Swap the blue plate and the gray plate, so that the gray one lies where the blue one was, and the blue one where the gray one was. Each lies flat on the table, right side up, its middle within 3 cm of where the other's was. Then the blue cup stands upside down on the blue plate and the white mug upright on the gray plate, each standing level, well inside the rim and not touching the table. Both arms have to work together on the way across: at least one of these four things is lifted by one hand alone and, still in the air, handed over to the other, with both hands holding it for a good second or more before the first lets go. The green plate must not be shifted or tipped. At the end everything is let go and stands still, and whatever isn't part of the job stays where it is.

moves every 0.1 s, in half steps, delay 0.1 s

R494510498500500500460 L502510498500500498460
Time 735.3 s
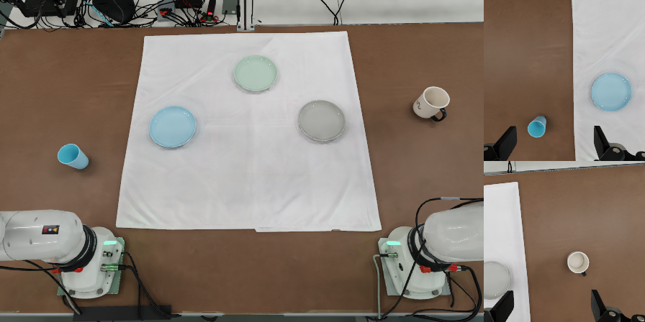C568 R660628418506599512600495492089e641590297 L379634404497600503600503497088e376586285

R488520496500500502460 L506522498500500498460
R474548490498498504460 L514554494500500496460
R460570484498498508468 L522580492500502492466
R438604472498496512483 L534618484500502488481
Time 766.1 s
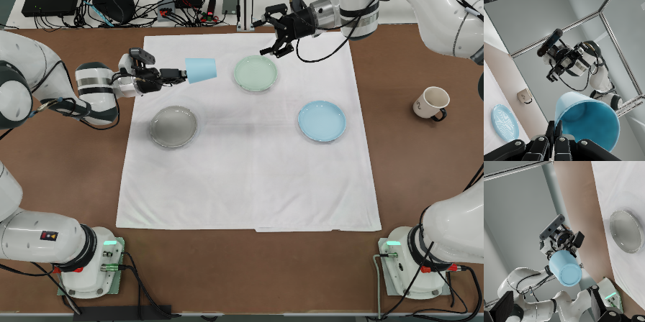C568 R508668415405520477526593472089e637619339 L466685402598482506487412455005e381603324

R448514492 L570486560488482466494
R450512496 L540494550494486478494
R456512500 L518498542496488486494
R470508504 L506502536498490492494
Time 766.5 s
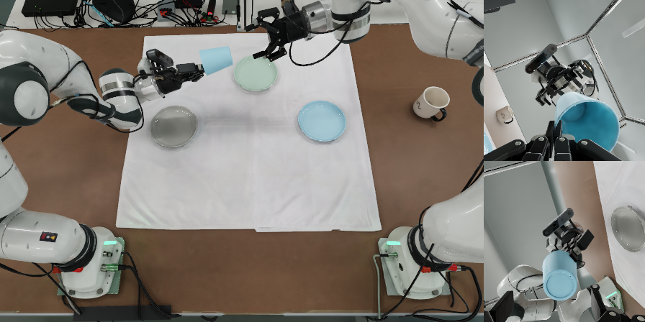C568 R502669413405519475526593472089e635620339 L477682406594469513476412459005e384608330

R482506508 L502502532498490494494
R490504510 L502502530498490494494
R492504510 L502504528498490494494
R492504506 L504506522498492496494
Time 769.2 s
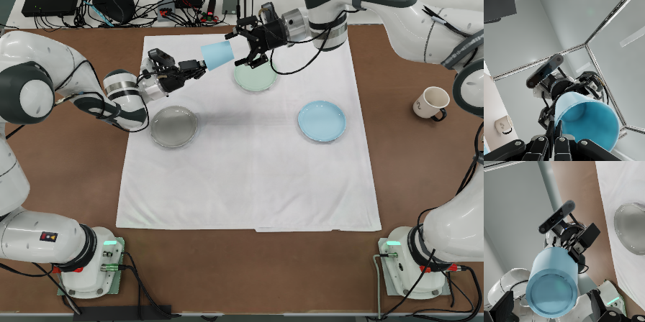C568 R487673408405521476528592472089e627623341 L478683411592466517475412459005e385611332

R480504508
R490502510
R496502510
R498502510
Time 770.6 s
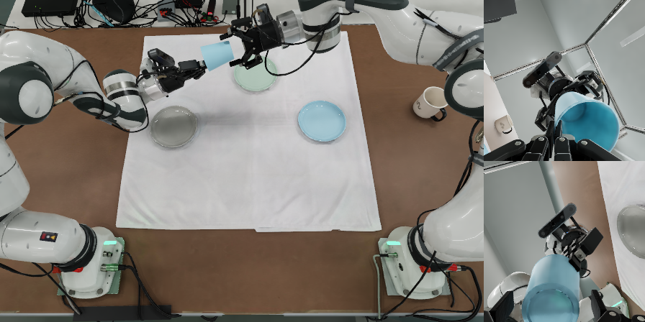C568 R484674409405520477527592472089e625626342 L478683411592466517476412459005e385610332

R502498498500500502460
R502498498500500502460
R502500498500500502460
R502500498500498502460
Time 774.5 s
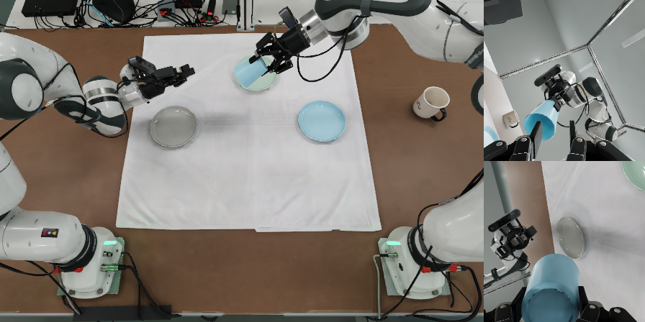C568 R513690406422557477560579492062e630611331 L460689408593468518477411460035e378610332

R676586460526490424490 L492508492
R674584462526490424490 L492508492
R672582466528490426490 L492508494
R668580470530490426490 L494508498
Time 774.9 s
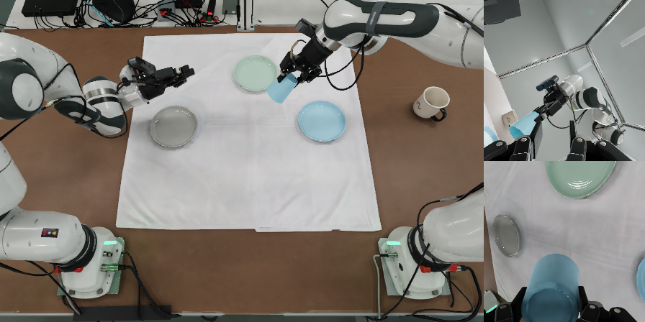C568 R539704401449584481584553506062e630602319 L460689407593467518476412459035e378611333

R660580472530492430490 L498506500
R654578474528492432490
R630576478526494442490
R610576484522494452490 L502496502
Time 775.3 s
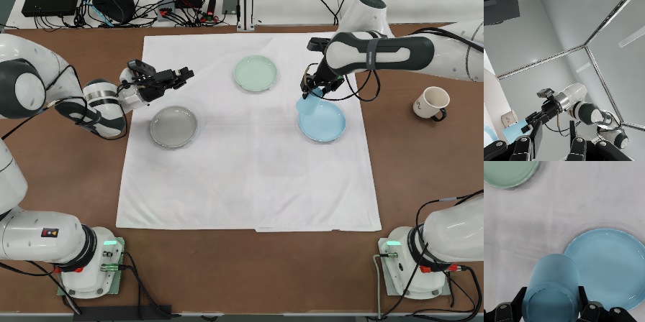C568 R563718396481598491597520517062e629597311 L459690407592466518476412459035e378612334

R576566492518496466490 L502496504
R550558498514498476490 L502496504
R526538506510498484490 L502496504
R508524510506500490490 L502496502
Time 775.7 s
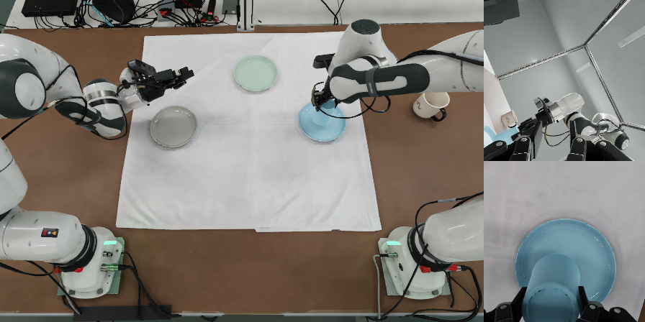C568 R576729393497600498598504520062e628596310 L459690407592466518476412459035e378612334

R498514516506500492490
R494508518504500494490
R494506518504500494490
R494506518504502494490
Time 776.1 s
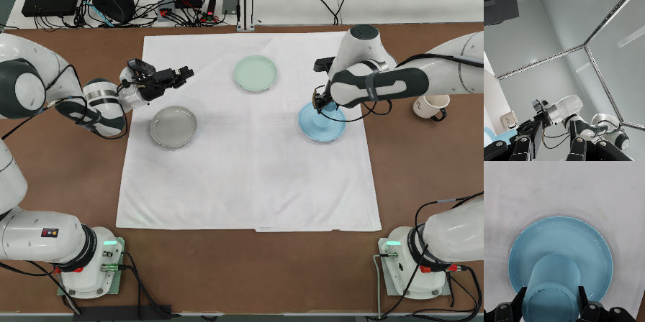C568 R577730392498600498598502521062e628596310 L459690407592466517476412458035e378612334

R494506518504502494490
R494506518504502494490
R492504516
R492502514
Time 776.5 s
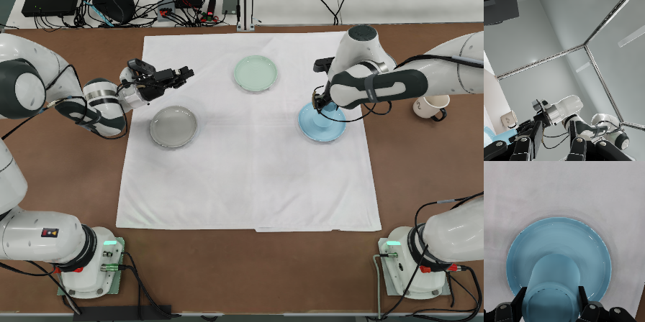C568 R577731393500600500598500520062e627596310 L459690407592466517475412458035e378612334

R494500512
R498500510
R502500504
hold
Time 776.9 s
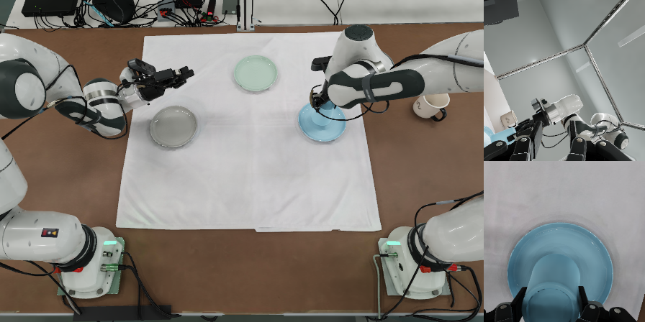C568 R576731395501600501598499520062e627597312 L459690407592466517475412458035e378612334

R502498496
R502498496
R502498496
R502498496
R502496496
R502496496
R502496498
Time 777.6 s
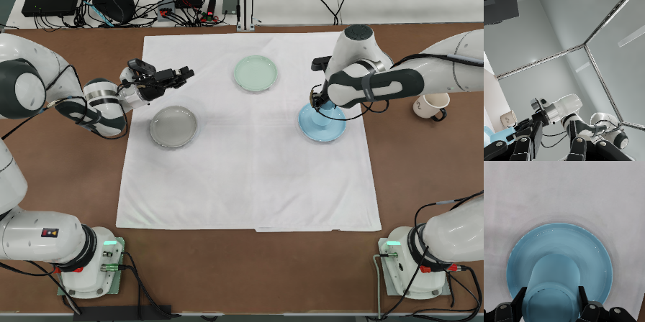C568 R576732395501600500598499520062e627597312 L459689407592466517475412459035e378612334

R500496498
R502500498
R502504498
R504514496
R506522496502498500490
R506534496
R506542496
R504542498
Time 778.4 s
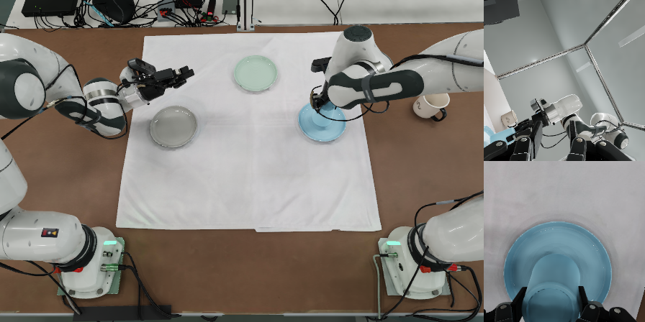C568 R577733394502600500598498521062e627598313 L459689407593466517476412459035e378612333

R502540498
R502530500
R500522500
R500514500
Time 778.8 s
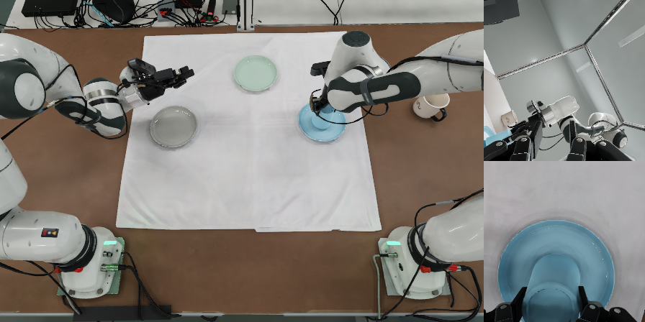C568 R577737394502600500598498521062e627599315 L459689407593466517476412459035e378612333

R500512500
R500510500504502502527
R500508500504502502527
R500500498504502502527
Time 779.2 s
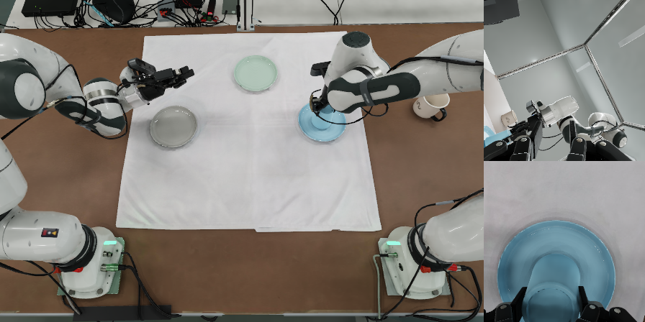C568 R577737394501600500598499520066e627599315 L459689407593466517476412459035e378612333

R500488496502500502520
R502466496502500500508
R502446496
R510420494
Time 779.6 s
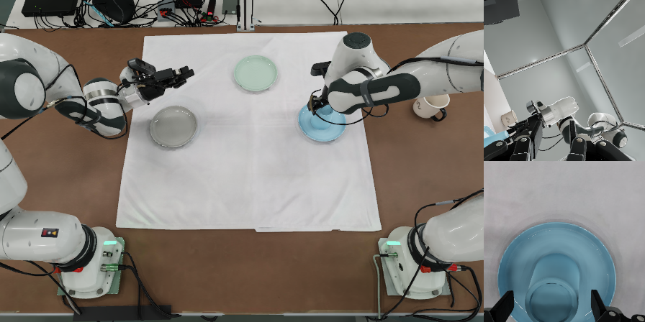C568 R577737395501600502598499520089e627598314 L459689407593466517476412459035e378612333

R518404490
R542402490496498502462
R566408490494496504462
R608430496492494504463
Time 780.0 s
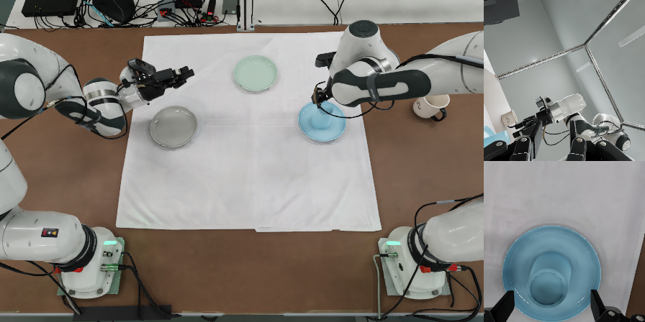C568 R580725396503600503598497519080e628595307 L459689407592466517476412459035e378612333

R642452498490494504479
R666474498490494504494
R676484498488492504500
R676488496490492506500
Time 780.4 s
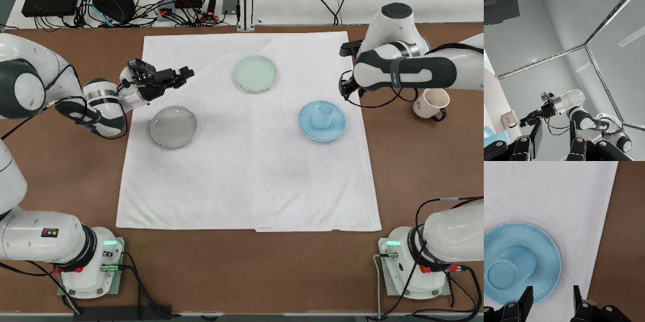C568 R601718399504600501598496521051e632592301 L459690407592466517476412459035e378612333

R672488496490492506500
R670486498490492508500
R666484498490492508500
R664484502490490508500
